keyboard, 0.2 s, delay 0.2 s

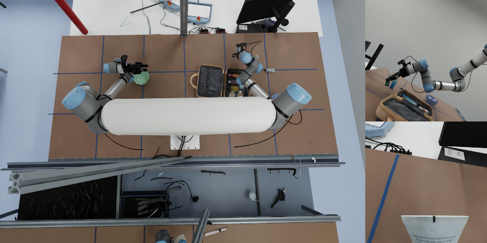R 515 1512 904, 14 79 60, 98 -20 5, 42. L -286 1324 667, 100 0 2, 1 -50 -87, 57. Camera 1620, 0 98 18, 100 0 0

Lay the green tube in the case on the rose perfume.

R> r7 s17 k8 q7 l6 x40
